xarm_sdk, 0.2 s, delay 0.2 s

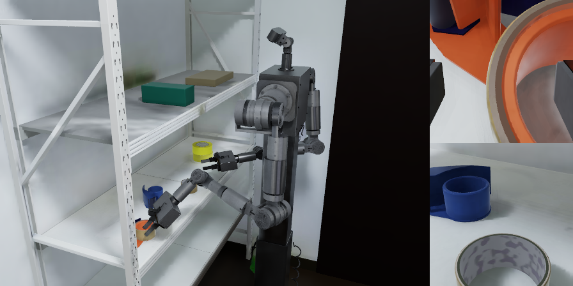R 375 41 139, 86 49 -13, 50 -87 0, 80. L 409 547 53, 56 45 -69, 63 -77 1, 43. Camera -332 1656 900, 35 -87 -34, -93 -37 0
right.set_servo_cartesian([375.3, 40.7, 138.9, 179.7, -82.2, 30.2])
right.set_gripper_position(850)
left.set_servo_cartesian([408.6, 546.9, 52.6, 179.6, -46.1, 39.7])
left.set_gripper_position(453)

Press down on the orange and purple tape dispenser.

right.set_servo_cartesian([375.6, 40.7, 139.1, 180.1, -82.3, 29.8])
left.set_servo_cartesian([409.5, 548.0, 47.7, 179.3, -46.1, 40.0])
left.set_gripper_position(458)
